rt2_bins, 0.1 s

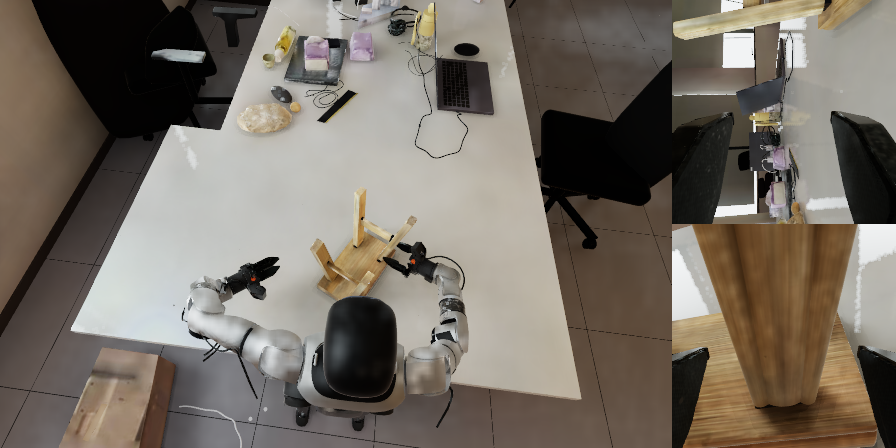R 368 -102 77, 47 86 -18, 85 -50 -17, 62. L 277 219 115, 61 -79 -10, -10 5 -99, 39. Camera -146 40 1057, 52 3 -86, 9 -100 3

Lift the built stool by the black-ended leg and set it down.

0 129 130 127 128 128 128 53 128 128 128 128 128 128 124
